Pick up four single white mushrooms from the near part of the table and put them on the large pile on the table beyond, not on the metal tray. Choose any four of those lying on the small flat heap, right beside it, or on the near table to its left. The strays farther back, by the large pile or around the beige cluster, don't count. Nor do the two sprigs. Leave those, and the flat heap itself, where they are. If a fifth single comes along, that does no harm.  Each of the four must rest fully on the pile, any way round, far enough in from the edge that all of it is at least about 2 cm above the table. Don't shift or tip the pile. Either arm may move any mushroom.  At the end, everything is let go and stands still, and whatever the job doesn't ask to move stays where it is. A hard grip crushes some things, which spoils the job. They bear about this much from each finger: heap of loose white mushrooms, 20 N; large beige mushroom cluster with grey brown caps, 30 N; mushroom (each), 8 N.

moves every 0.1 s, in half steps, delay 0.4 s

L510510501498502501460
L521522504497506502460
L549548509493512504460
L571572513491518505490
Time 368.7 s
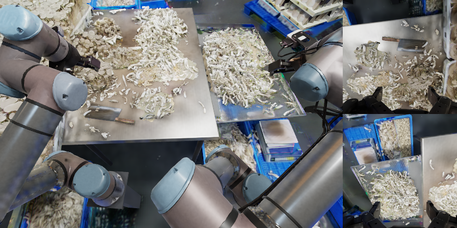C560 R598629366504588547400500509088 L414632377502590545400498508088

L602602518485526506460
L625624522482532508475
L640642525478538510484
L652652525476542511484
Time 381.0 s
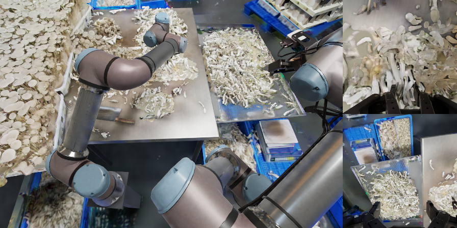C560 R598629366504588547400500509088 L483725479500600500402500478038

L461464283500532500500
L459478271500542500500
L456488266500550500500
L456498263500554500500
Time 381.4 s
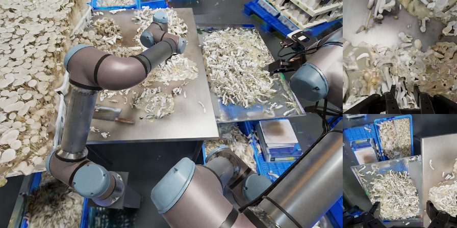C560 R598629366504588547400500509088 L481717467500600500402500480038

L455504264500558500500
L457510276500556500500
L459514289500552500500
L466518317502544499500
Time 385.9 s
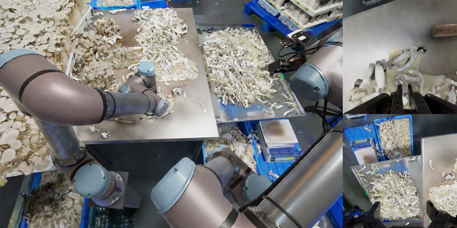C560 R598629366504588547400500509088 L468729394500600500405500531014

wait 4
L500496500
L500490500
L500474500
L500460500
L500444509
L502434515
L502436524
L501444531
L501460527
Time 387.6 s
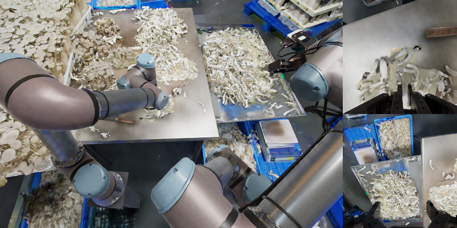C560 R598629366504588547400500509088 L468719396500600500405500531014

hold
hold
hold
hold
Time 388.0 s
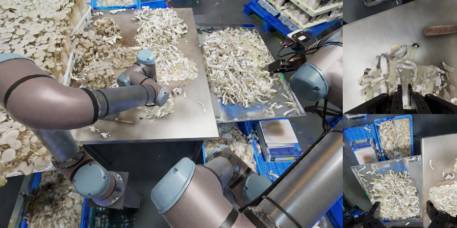C560 R598629366504588547400500509088 L468717398500600500405500531014

L502498520500496500500
L505494538500492500500
L510490579500484500500
L514488611500478500500
L520486649500470500500
L521488676500462500500
L525492695500456500500
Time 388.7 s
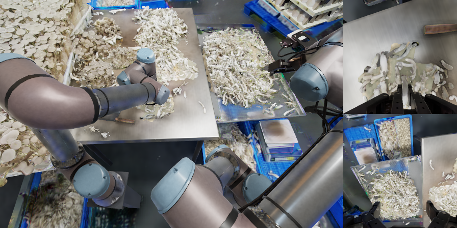C560 R598629366504588547400500509088 L469716400500600500405500530014

L524494707498452501500
L524500711498450501500
L525504713498450501500
L525512713500454500500
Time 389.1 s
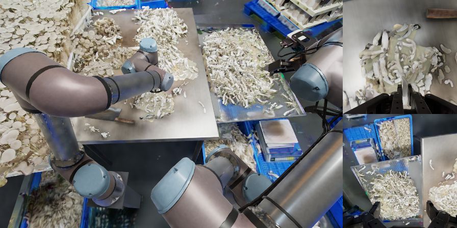C560 R598629366504588547400500509088 L471714417500600500402500519014

L525520713500456500500
L523534696500464500500
L520546679500470500500
L516556643500478500500
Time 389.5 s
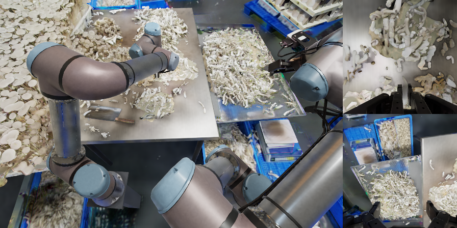C560 R598629366504588547400500509088 L474713442500600500400500498014

L513562612500486500500
L508556576500492500500
L506548547
L504534528
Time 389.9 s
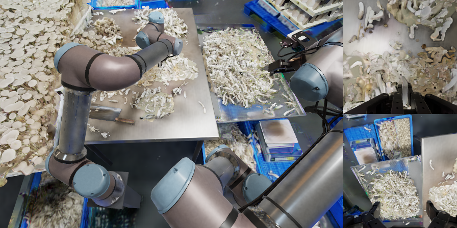C560 R598629366504588547400500509088 L477716466500600500402500483014

L502522512
L501514506
L501510502
L501508502
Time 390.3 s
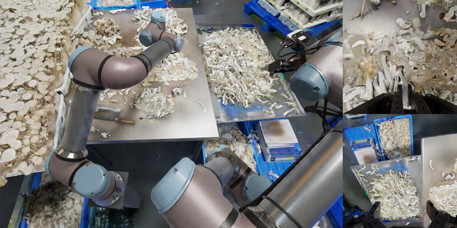C560 R598629366504588547400500509088 L478722477500600500402500478014

L500506500
L500504500
hold
hold
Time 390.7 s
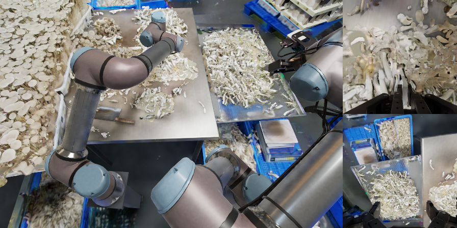C560 R598629366504588547400500509088 L478724479500600500402500478014

hold
hold
L500500500500500500528
L500500500500500500528
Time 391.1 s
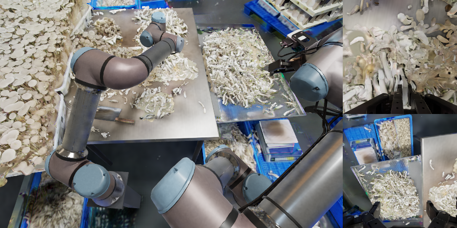C560 R598629366504588547400500509088 L478724479500600500402500478014

L500500500500500500528
L500500500500500500528
L500500500500500500513
hold
hold
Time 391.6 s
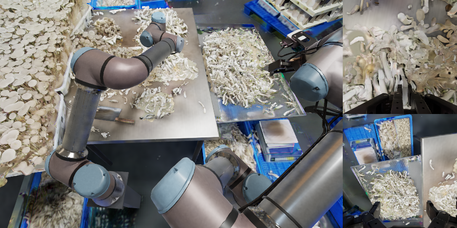C560 R598629366504588547400500509088 L478724479500600500402500478021

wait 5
L500488496
L497478490
L493460463
L487444436
L479442393
L471444358500504500500
L463454328500506500500
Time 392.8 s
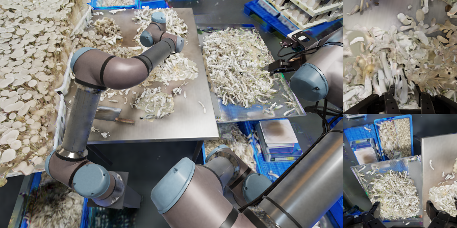C560 R598629366504588547400500509088 L478724478500600500402500478041

L460464309500508500500
L456476300500512500500
L455486294500514500500
L454494292500516500500
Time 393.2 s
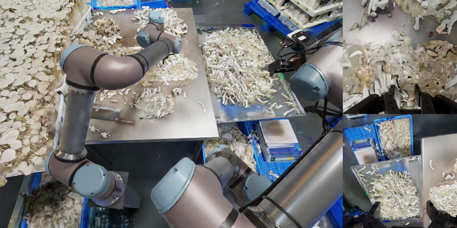C560 R598629366504588547400500509088 L476717467500600500402500478041

L454498292500518500500
L454504292500518500500
L454508292500518500500
L457512301500516500500
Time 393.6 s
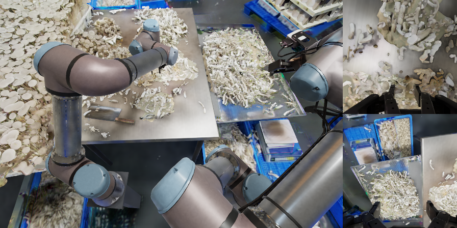C560 R598629366504588547400500509088 L471714444500600500402500482041

L459516312500516500500
L465518339500512500500
L468520362500510500500
L475518395500506500500
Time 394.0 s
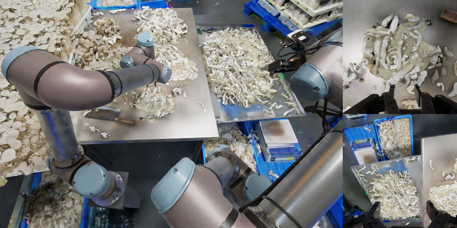C560 R598629366504588547400500509088 L465714419500600500401499489041

L484516422
L490512450
L495506471
L497504483
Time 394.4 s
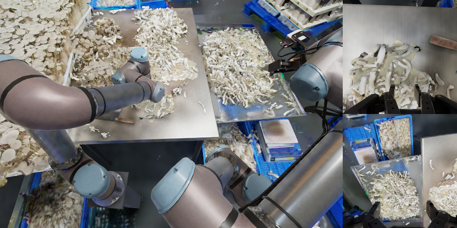C560 R598629366504588547400500509088 L461717399499600500400499495041

L500500491
L500500496
hold
hold
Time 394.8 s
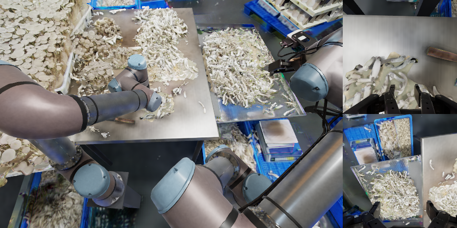C560 R598629366504588547400500509088 L459718391499600499400499495041

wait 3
L500514500500500500488
L500528500500502500488
L499544498500502500488
L499558498
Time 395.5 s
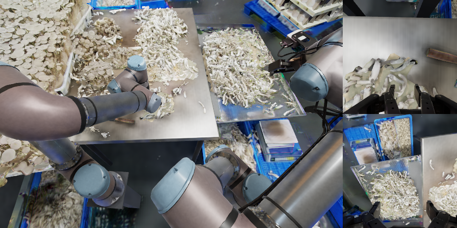C560 R598629366504588547400500509088 L459718391499600500400499496041

L499560498
L499556498
L499546498
L499534498
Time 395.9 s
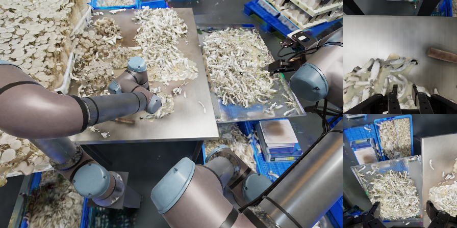C560 R598629366504588547400500509088 L459721391500600500400500496030

L500522500
L500514500
L500508500
L500506500
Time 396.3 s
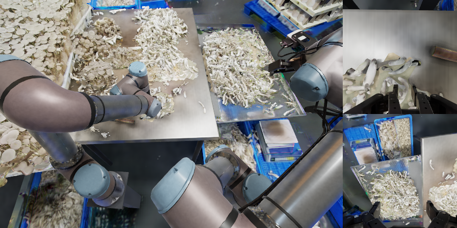C560 R598629366504588547400500509088 L459727390500600500400500496029

hold
hold
hold
hold
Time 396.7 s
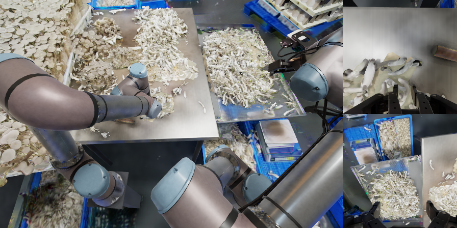C560 R598629366504588547400500509088 L459729390500600500400500496029

hold
hold
hold
L500498500500502500490
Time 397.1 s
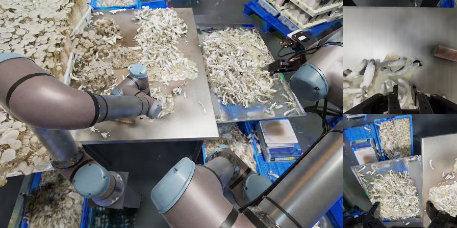C560 R598629366504588547400500509088 L459730390500600500400499497029

L500498500500502500490
L500498500500502500490
hold
hold
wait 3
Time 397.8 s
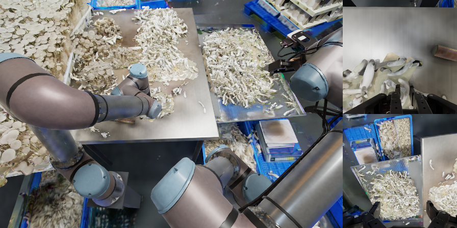C560 R598629366504588547400500509088 L459730390499600500400499497020

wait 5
L500496500
L500490500
L500474500
L500460500
L500444509
L502434515
L503436526
L503442530
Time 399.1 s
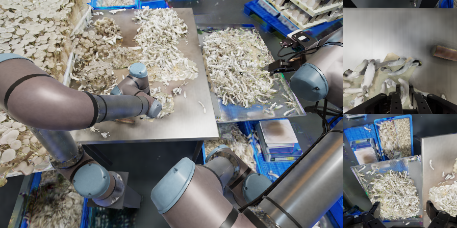C560 R598629366504588547400500509088 L459728390499600500400499498019

L503460526
L501474518
L500486512
L498494505
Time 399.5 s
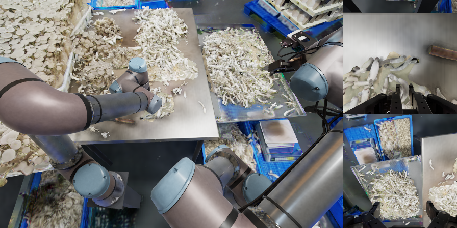C560 R598629366504588547400500509088 L460721392499600500400499497019

L499496503
hold
hold
hold
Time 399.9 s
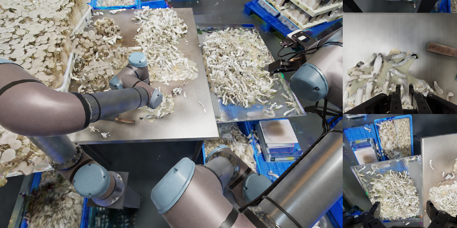C560 R598629366504588547400500509088 L460717395500600500400500497019

hold
L502496520500498500500
L505492538
L513488580500494500500
L518486614500492500500
L523486652500488500500
L527488680500486500500
L529490699500484500500
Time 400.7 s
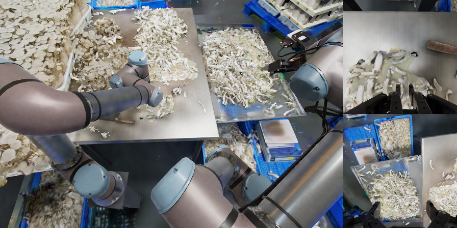C560 R598629366504588547400500509088 L460716397500600500400500497019

L531494710500482500500
L532500716500482500500
L533504718500482500500
L533510718500482500500
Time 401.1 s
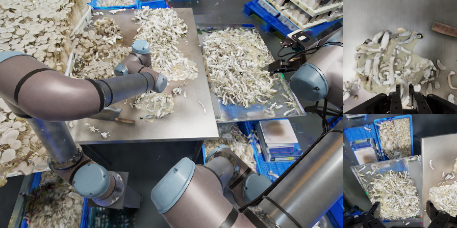C560 R598629366504588547400500509088 L463714414500600500400500493019

L533516718500484500500
L530528701500486500500
L529536686500488500500
L522546650500492500500
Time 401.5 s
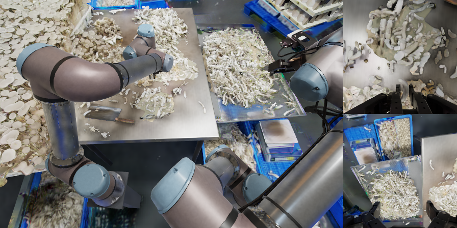C560 R598629366504588547400500509088 L467713440500600500401500485019

L517554621
L512550583
L507542553
L503530530
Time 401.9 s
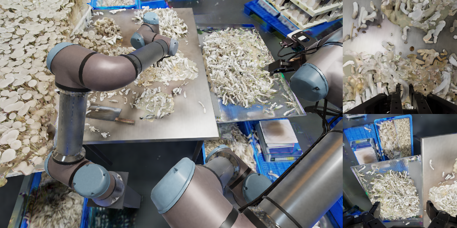C560 R598629366504588547400500509088 L471715464500600500402500480019

L502520515
L501514506
L502510503
L501506502
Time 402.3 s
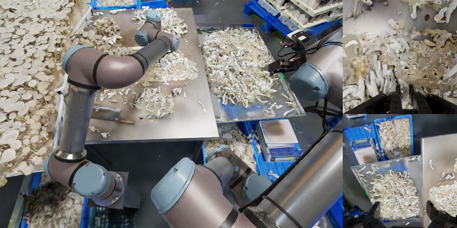C560 R598629366504588547400500509088 L473720476500600501402500478019

hold
hold
hold
hold
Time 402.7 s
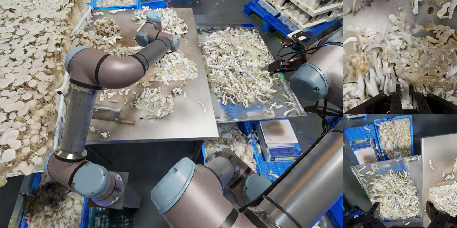C560 R598629366504588547400500509088 L473722478500600500402500478019

hold
L499498498500500500516
L499498498500500500516
L499498498500500500516
L500498500500500500516
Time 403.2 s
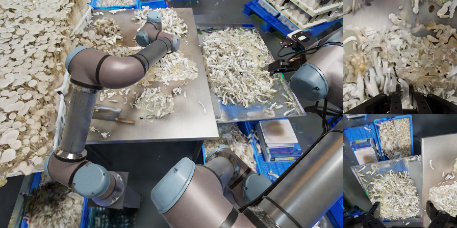C560 R598629366504588547400500509088 L473723478500600500402500478019

hold
hold
hold
hold
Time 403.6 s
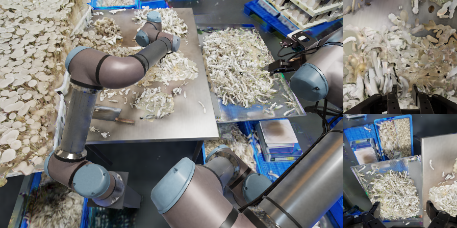C560 R598629366504588547400500509088 L473723478500600500402500478034

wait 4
L494490494
L491480489
L469466465
L447456443
L416456407500492500500
L391458380500484500500
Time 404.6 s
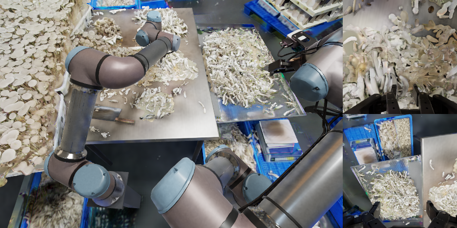C560 R598629366504588547400500509088 L473722478500600500402500478036

L372468358500464500500
L360476345500446500500
L353486337500424500500
L351492333500408500500
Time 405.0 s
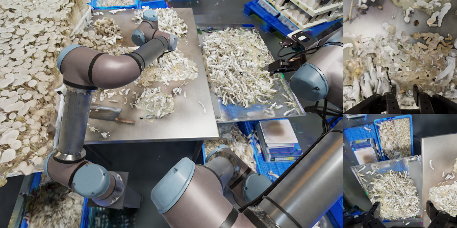C560 R598629366504588547400500509088 L467718472500600500403500477036

L350498332500394500500
L349504330499386498500
L349510330499382498500
L349516330500382500500
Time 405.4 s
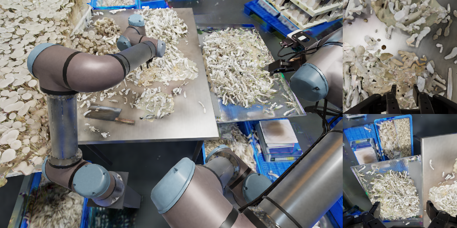C560 R598629366504588547400500509088 L451714454500600500409500458036

L357522339500390500500
L366526348500398500500
L385532369500418500500
L402534390500434500500
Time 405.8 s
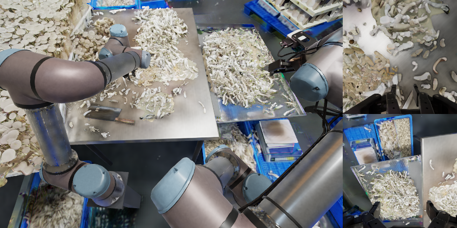C560 R598629366504588547400500509088 L433714434500600500438500422036

L425530416500456500500
L447526438500474500500
L466518460500486500500
L480512477500494500500
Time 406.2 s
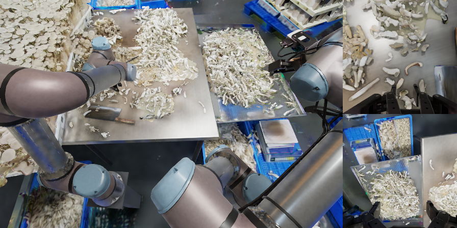C560 R598629366504588547400500509088 L416717416500600500476500403036

L490508487
L496504493
L497502495
L498502497
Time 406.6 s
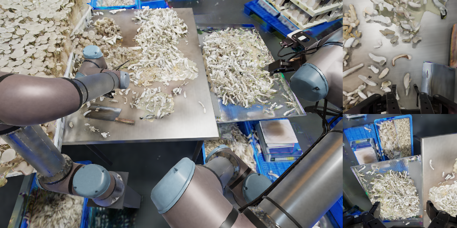C560 R598629366504588547400500509088 L409720408500600500490500401036

hold
hold
hold
hold
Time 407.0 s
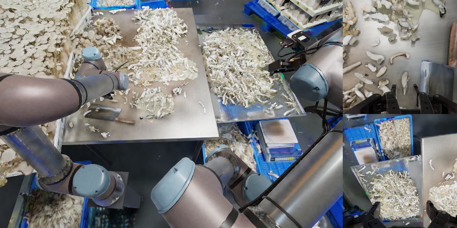C560 R598629366504588547400500509088 L408721407500600500490500400036

hold
L502514499500500500489
L502528499500500500489
L502544499500498500489
L502558499
L502560499
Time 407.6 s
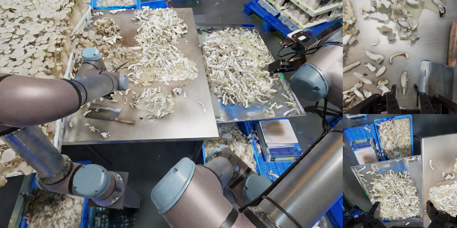C560 R598629366504588547400500509088 L408721407500600500490500400036

L502556499
L502544499
L502534499
L502522499
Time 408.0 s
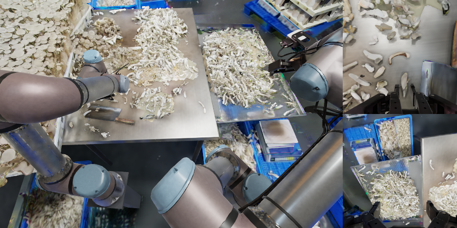C560 R598629366504588547400500509088 L408725406500600500491500400024

L502514499
L502508499
L502506499
L502504499
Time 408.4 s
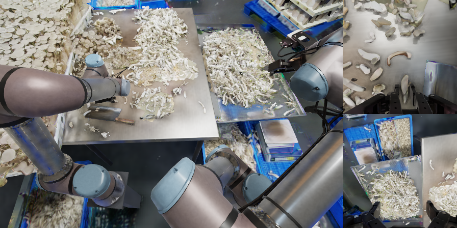C560 R598629366504588547400500509088 L408731406500600500491500400024

hold
hold
hold
hold
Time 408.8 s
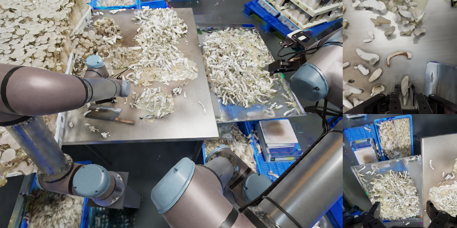C560 R598629366504588547400500509088 L408732406500600500491500400024

hold
L500498500500500500489
L500498500500500500489
L500498500500500500489
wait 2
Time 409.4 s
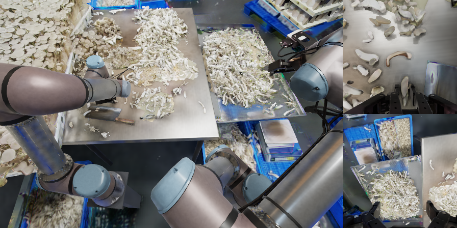C560 R598629366504588547400500509088 L408732406500600500491500400024

hold
hold
hold
hold
